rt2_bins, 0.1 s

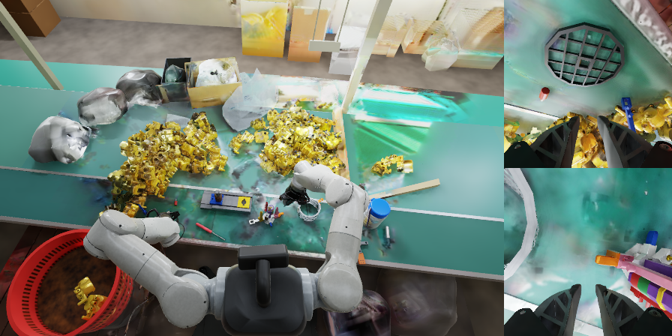R 472 -164 62, -12 25 -96, -38 88 27, 18. L 425 439 91, 58 34 -74, -50 87 1, 19. Camera -119 31 1310, 54 -2 -84, -5 -100 -1

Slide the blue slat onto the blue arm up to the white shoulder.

0 128 128 128 127 128 128 201 132 145 128 129 125 129 197
